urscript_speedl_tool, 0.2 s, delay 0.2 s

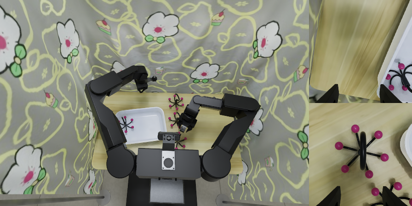R 171 1033 359, -19 92 -33, -87 0 49, 44. L -107 1009 639, -14 99 -8, 31 -3 -95, 44. Camera 1209, -1 89 47, 100 1 0

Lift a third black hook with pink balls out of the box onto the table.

halt
